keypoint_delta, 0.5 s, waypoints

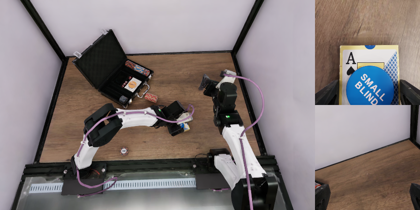R 247 663 502, 3 25 97, 95 29 -10, 89. L 104 896 376, 49 86 14, 28 0 -96, 65. Camera 923, -1 87 49, 100 1 0

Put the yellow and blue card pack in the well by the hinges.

L473430523498501518497503490
